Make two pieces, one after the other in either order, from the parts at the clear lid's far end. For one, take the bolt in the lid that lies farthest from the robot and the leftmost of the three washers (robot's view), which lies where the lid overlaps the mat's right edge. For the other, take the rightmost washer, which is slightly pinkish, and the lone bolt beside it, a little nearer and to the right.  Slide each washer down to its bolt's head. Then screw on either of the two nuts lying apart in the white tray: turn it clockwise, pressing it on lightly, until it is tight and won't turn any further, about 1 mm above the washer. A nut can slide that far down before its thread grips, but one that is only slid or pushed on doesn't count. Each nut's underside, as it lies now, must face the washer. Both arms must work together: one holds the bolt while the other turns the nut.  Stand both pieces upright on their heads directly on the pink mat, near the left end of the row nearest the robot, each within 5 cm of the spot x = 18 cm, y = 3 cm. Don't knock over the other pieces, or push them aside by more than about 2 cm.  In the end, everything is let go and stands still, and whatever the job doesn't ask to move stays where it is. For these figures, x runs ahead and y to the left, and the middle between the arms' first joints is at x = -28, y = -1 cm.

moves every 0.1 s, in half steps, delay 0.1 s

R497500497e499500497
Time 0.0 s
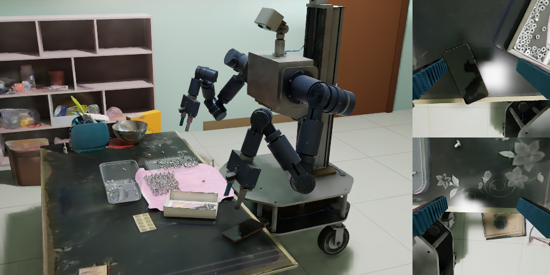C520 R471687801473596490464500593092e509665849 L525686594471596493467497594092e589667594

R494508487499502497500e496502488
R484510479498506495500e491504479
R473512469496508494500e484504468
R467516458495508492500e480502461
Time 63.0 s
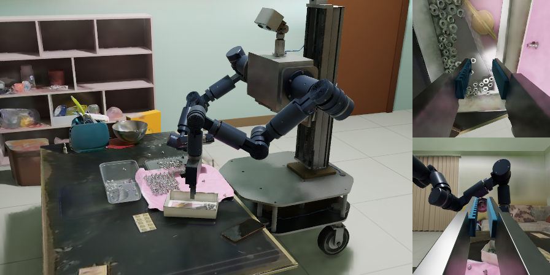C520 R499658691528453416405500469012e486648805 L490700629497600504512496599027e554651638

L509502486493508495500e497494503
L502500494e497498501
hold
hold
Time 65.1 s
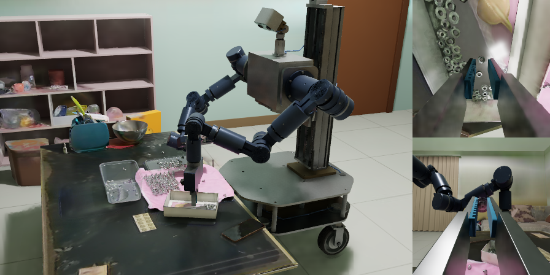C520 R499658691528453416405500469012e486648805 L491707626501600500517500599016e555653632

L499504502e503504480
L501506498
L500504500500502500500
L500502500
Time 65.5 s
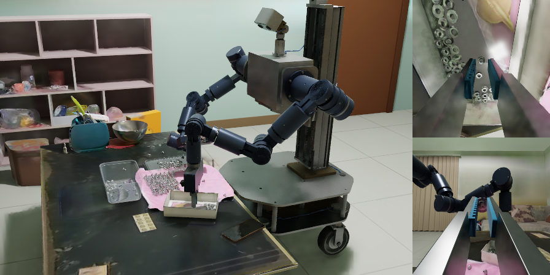C520 R499658691528453416405500469012e486648805 L491708626501600500517500599016e555653630

L500504500
L498506499
L498504499
L500504500e503504486
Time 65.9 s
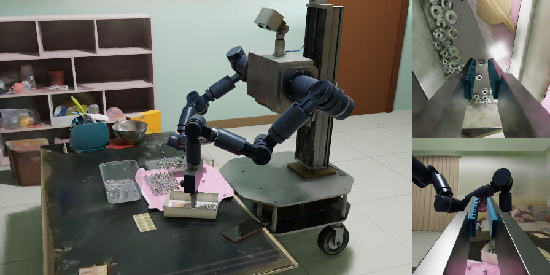C520 R499658691528453416405500469012e486648805 L491708626501600500518500598016e555654629

L500504500e504504484
L501504498
hold
hold
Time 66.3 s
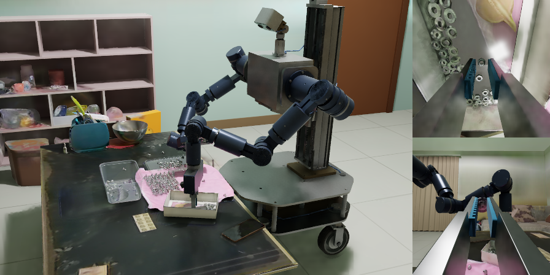C520 R499658691528453416405500469012e486648805 L491709626501600500518500598016e555654628

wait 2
L500502500
L497504501500498500500
L497504501
L500504500499498502500
L501504498
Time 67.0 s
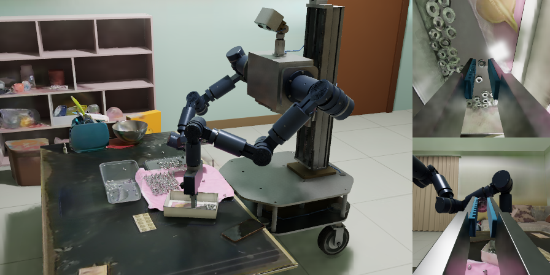C520 R499658691528453416405500469012e486648805 L491710626501600500517500599016e556654628

L500506500500498500500
L500504500
L500504500500498500500
L498504499e500498487
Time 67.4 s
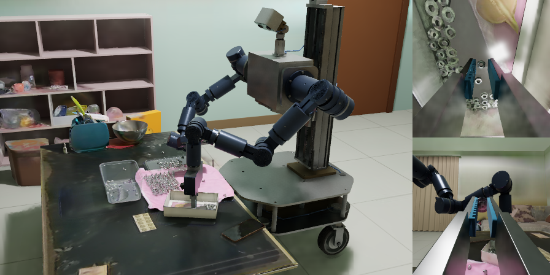C520 R499658691528453416405500469012e486648805 L491711626500600500516500599016e556655628

L500504500e499498487
hold
hold
hold
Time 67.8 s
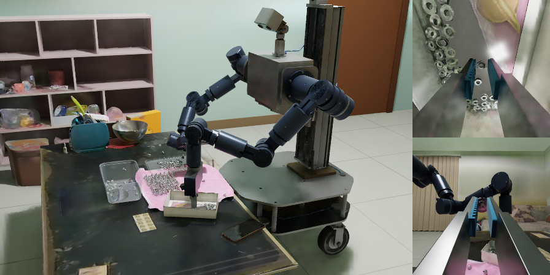C520 R499658691528453416405500469012e486648805 L491712626500600500515500599016e556655626

hold
L498500499500498500489
L500500500500498500489
hold
hold
